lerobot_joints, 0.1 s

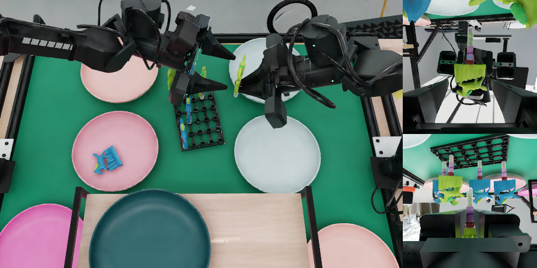R joints -31 77 37 9 -22 -13, 141 -102 149, 9 88 -47, -100 10 0, 10. L joints 29 113 71 29 43 9, 149 -66 194, -27 -95 -17, 96 -27 -1, 67. Camera -220 -14 749, 39 -1 -92, -1 -100 0
{"right_j1.pos": -30.8, "right_j2.pos": 77.4, "right_j3.pos": 37.3, "right_j4.pos": 9.2, "right_j5.pos": -22.3, "right_j6.pos": -12.5, "right_grip.pos": 12, "left_j1.pos": 28.7, "left_j2.pos": 113.3, "left_j3.pos": 71.4, "left_j4.pos": 28.8, "left_j5.pos": 42.9, "left_j6.pos": 9.1, "left_grip.pos": 84}

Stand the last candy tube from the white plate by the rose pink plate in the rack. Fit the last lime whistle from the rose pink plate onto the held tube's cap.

{"right_j1.pos": -30.8, "right_j2.pos": 77.4, "right_j3.pos": 37.3, "right_j4.pos": 9.2, "right_j5.pos": -22.3, "right_j6.pos": -12.5, "right_grip.pos": 0, "left_j1.pos": 29.4, "left_j2.pos": 111.8, "left_j3.pos": 70.5, "left_j4.pos": 28.0, "left_j5.pos": 43.7, "left_j6.pos": 9.8, "left_grip.pos": 86}
